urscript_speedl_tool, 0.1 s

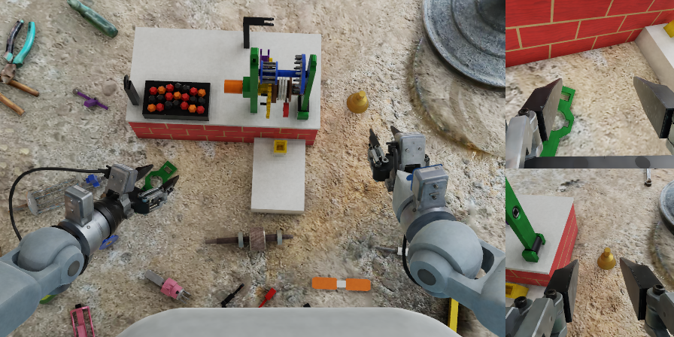R 229 956 324, -11 58 80, 99 0 14, 38. L -178 1094 284, 50 60 63, 86 -27 -42, 63. Camera 1201, 0 97 26, 100 0 0

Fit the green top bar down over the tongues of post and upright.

speedl(in_tool([0.000, 0.000, 0.000, 0.00, 0.00, 0.00]), a=5) # right
rq_move(159) # right
speedl(in_tool([-0.043, -0.047, -0.012, 0.06, -0.07, 0.13]), a=5) # left
rq_move(94) # left
